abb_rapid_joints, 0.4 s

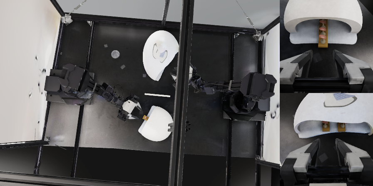R joints -10 6 53 46 -30 -29, 135 -75 76, 46 68 -58, 84 -54 3, 32. L joints -13 12 59 17 -34 -7, -118 93 40, -33 -73 -60, -91 42 0, 41. Camera -212 64 1488, 15 2 -99, 10 -100 -1
T_ROB_R: MoveAbsJ [-9.9,5.9,53.1,45.6,-29.5,-28.9], vmax, fine, tool0;
T_ROB_R: g_MoveTo 32.4;
T_ROB_L: MoveAbsJ [-12.9,11.9,58.6,16.8,-33.6,-6.6], vmax, fine, tool0;
T_ROB_L: g_MoveTo 40.6;

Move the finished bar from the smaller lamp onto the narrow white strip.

T_ROB_R: MoveAbsJ [-9.7,5.2,53.3,45.6,-29.5,-29.2], vmax, fine, tool0;
T_ROB_R: g_MoveTo 33.2;
T_ROB_L: g_MoveTo 41.7;
